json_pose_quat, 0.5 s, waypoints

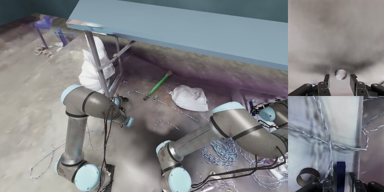R 475 -915 173, 40 -13 -91, 33 95 1, 33. L 673 173 21, 71 -7 -70, 10 100 0, 42. Camera -49 -37 979, 62 0 -78, 3 -100 2
{"right": {"position": [0.475, -0.915, 0.173], "rotation": [0.211, 0.162, 0.963, -0.031], "gripper": 0.033}, "left": {"position": [0.673, 0.173, 0.021], "rotation": [0.384, 0.045, 0.922, -0.017], "gripper": 0.042}}

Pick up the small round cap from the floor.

{"right": {"position": [0.469, -0.828, 0.239], "rotation": [0.264, 0.111, 0.958, -0.025], "gripper": 0.044}, "left": {"position": [0.673, 0.173, 0.026], "gripper": 0.000}}
